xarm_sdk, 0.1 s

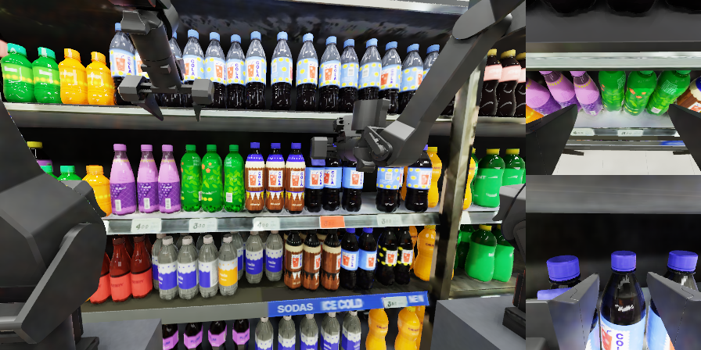R 421 -202 216, 99 -15 6, -15 -99 0, 45. L 352 250 287, 77 1 -64, 1 -100 0, 86. Camera -134 77 194, 99 -8 -11, -8 -100 1
right.set_servo_cartesian([421.4, -202.5, 216.0, -0.1, -86.4, 171.6])
right.set_gripper_position(447)
left.set_servo_cartesian([351.6, 250.4, 287.0, -179.6, -50.4, 0.2])
left.set_gripper_position(850)

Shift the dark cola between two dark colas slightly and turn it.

right.set_servo_cartesian([422.3, -204.2, 216.3, -7.0, -86.3, 177.5])
right.set_gripper_position(455)
left.set_servo_cartesian([351.6, 250.4, 287.1, -179.6, -50.5, 0.2])
